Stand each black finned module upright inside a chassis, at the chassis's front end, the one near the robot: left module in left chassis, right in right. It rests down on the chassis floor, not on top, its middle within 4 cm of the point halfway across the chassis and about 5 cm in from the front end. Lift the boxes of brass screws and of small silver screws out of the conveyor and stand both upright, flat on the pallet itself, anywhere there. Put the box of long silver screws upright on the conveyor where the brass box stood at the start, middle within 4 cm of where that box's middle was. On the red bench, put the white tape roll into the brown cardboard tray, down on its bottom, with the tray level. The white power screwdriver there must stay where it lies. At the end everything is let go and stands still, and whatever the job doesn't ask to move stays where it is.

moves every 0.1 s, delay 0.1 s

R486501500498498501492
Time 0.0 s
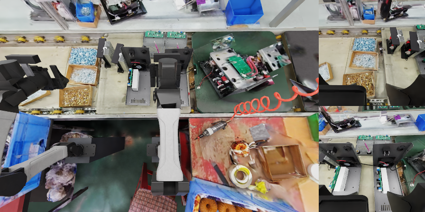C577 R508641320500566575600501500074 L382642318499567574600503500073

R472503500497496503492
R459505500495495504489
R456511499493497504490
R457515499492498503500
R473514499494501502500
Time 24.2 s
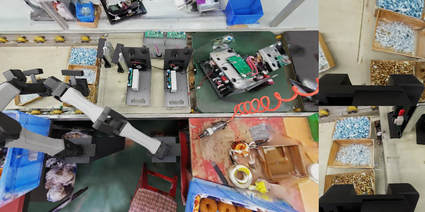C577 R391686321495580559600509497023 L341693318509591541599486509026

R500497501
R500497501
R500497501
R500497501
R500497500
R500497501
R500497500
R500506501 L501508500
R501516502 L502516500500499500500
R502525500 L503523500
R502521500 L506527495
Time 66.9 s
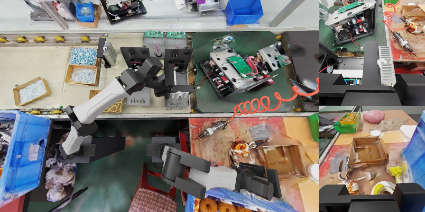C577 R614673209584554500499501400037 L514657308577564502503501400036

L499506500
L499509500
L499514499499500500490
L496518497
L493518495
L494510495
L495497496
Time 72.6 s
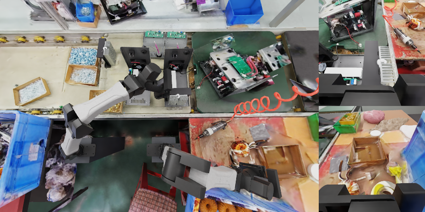C577 R614673209584554500499501400037 L513668309577563502502501400047

L505494498498500497509
L507485497498501494500
L508482497499501494500
L507483496498501494500
L505485496498501495500
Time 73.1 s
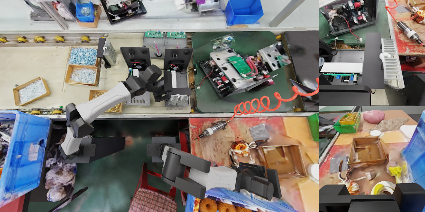C577 R614673209584554500499501400037 L512672309575566503503501400067

L504486498499501496500
L502487499
L502488500
L502488501
L501489502
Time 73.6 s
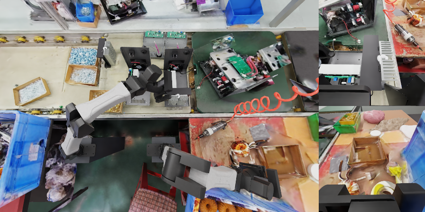C577 R614673209584554500499501400037 L513671308577564500502498400067

L501490502
L500493501
L500494500
L499496500
L499497500
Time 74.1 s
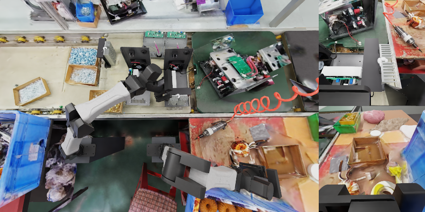C577 R614673209584554500499501400037 L514669308578563501502499400067

L499498500
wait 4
L497499501
L496496501
L491492500
L486489500
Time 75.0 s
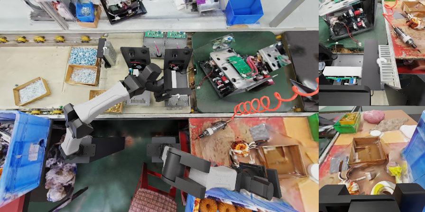C577 R614673209584554500499501400037 L514667308578563501502500400067

L480489501500499501500
L475492502499498502500
L467500505498493503500
L462506507497490503500
L458509512497485503500
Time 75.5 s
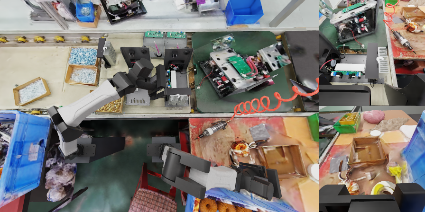C577 R614673209584554500499501400037 L506657308579561505505502400067

L456509516497480503500
L464511514497482503500
L463512514497481503500
L461514516497480503500
L464517514496482504500
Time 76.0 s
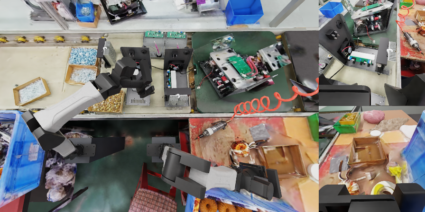C577 R614673209584554500499501400037 L492653313577560521525502403067

L462515518496480504500
L461514519497479503500
L466515516497481503500
L464515519497480502500
L462515521496479502500
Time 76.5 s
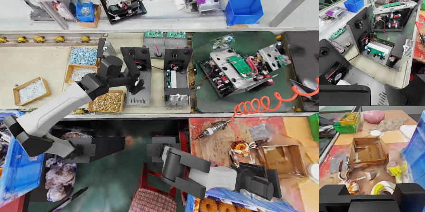C577 R614673209584554500499501400037 L478652319570560538546502411067

L465518517496481503500
L463517520496480503504
L462517521496479502500
L467517519496482502500
L465517521497481502500
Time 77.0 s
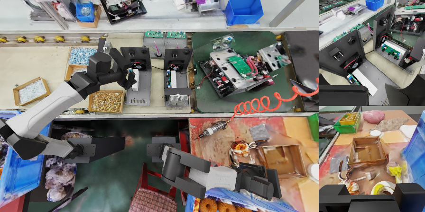C577 R614673209584554500499501400037 L465651327560561552565501424070

L463517522497480502500
L467518519497482502500
L465517522497480502500
L463517523496479502500
L468517520496482502500
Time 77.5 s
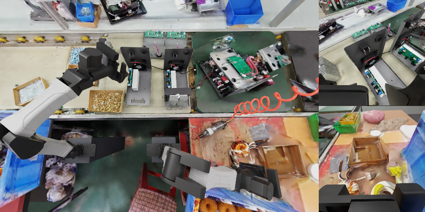C577 R614673209584554500499501400037 L453650336547561564580501440070

L465516521497481501500
L463516522497480501500
L466516521497482501500
L463516523497481502500
L462516524497481501500
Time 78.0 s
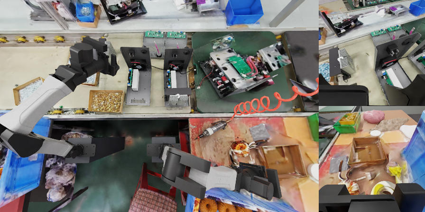C577 R614673209584554500499501400037 L439650344530561574592501462070

L464516523496481501500
L464519523496482501500
L468523522496484502500
L471527520495486502500
L475527518495487502500
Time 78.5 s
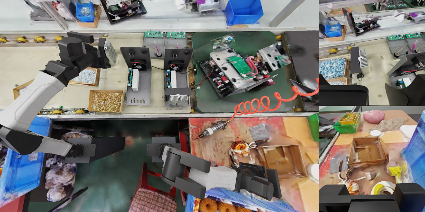C577 R614673209584554500499501400037 L426648351516559579598500480070

L480526515495489501500
L483524512495491501500
L486525511495493501500
L488525510495493502500
L489526510495494502500
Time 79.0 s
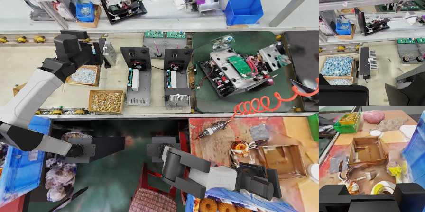C577 R614673209584554500499501400037 L419648354508559580600500490070

L489526509494494502500
L488526509494494502500
L489525509495495501500
L493525508495496501500
L496525506495497501500
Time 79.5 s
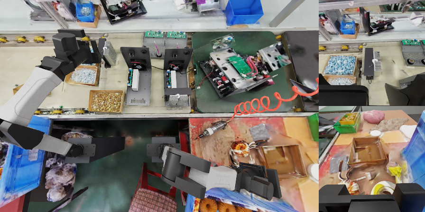C577 R614673209584554500499501400037 L416648356504560580600500495070

L498525506495497501500
L498525505495498502500
L498525505495498502500
L498523504496498502500
L498514502497499501500
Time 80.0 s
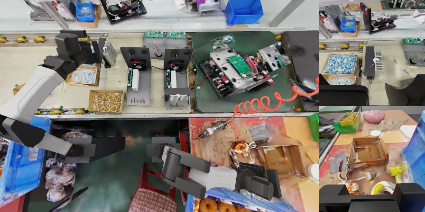C577 R614673209584554500499501400037 L416652357503562579600501496070

L498505501
L498501500
hold
hold
hold
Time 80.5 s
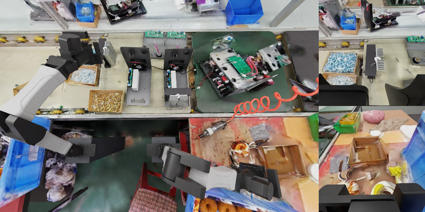C577 R614673209584554500499501400037 L415654358501563578600501497070

L501506501
L500511501
L500523503
L499536501498499500500
L497546500496499501500
L497546500495499501500
L497533499496500501500
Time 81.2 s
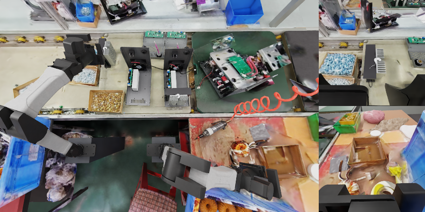C577 R614673209584554500499501400037 L415663361501561579600500498070

L497525502
L499519505
L499518505
L500516505
L502509508
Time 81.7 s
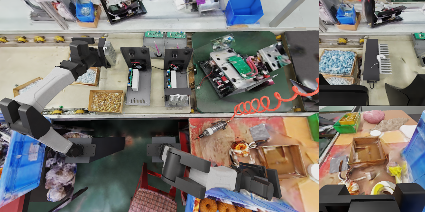C577 R614673209584554500499501400037 L414669362500563578600501499070

L503503510
L504499512
L503496510
L503497510
L503498510
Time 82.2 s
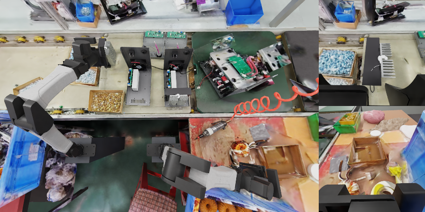C577 R614673209584554500499501400037 L414672365499564577600501500070

L503499508
L503499505
L503499503
L503498502
L503498502
L503499502
L503499502
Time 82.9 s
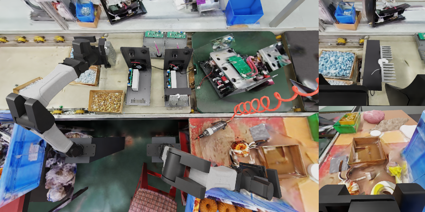C577 R614673209584554500499501400037 L414672367500563577600501500070

L502500501
hold
hold
L501500500500500500460
L500500500500499500460
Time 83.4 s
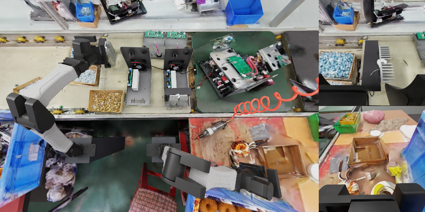C577 R614673209584554500499501400037 L415672367501563577600501498063

L500500500500499500460
L500500500500499500463
L500500500500500500464
L500500500500500501464
hold
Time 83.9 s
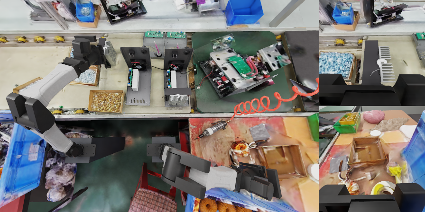C577 R614673209584554500499501400037 L415672368501563577600501498037

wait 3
L499497500
L499494500
L499486500501499500490
L499478500
L499469500503499500490
L499461502505499500490
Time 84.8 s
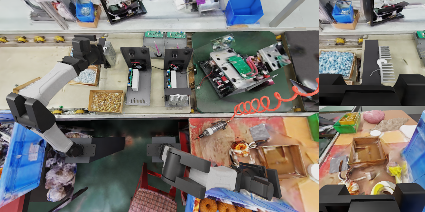C577 R614673209584554500499501400037 L414671367501566575600501498037

L500458505507499499490
L500456507509499498490
L501458508510499498490
L502460509510499497490
L502460509511499497490
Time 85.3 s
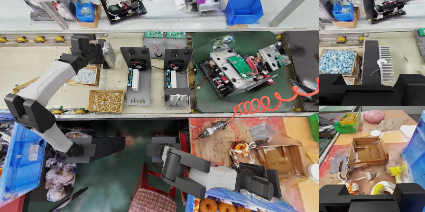C577 R614673209584554500499501400037 L414669365499569573600503498036

L502460509511499497490
L502460509511499497490
L502460509511499497490
L502461509511499497490
L502463508510500497490
L502467505508500497490
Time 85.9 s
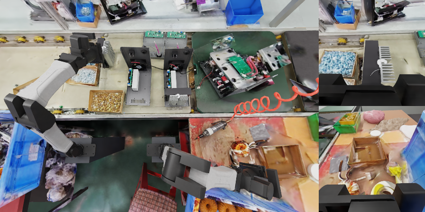C577 R614673209584554500499501400037 L414667366499567575600503498036

L501473502506500498490
L501482501504500499490
L500493500
L500503499
L500508499
